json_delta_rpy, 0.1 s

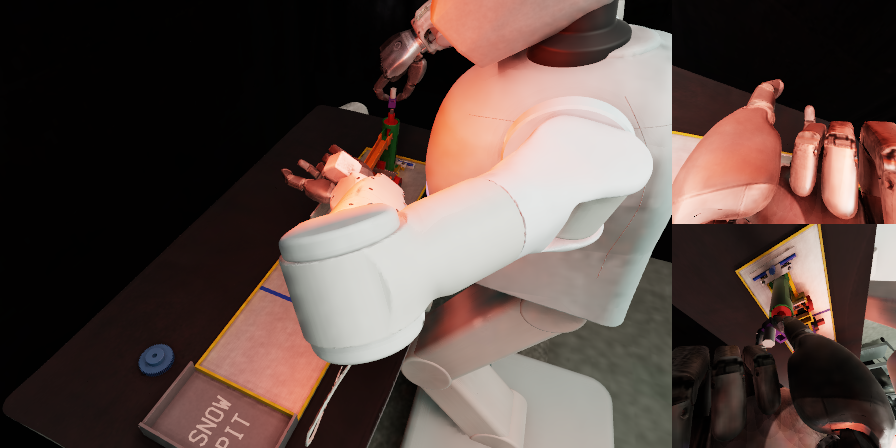R 345 -353 217, 8 -14 -99, -97 -22 -4, 15, tips -49 -81 194, -47 -105 195, -28 -77 96, -8 -81 90, 9 -89 81. L 419 60 264, 97 -17 19, -12 -96 -27, 47, tips -57 65 197, -55 122 198, -29 79 95, -10 81 92, 9 87 82. Camera 94 682 765, 27 -68 -68, -93 -36 0

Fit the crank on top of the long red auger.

{"right": {"position": {"x": 0.0, "y": -0.3, "z": -1.2}, "grip": 0.00}, "left": {"grip": 0.50}}
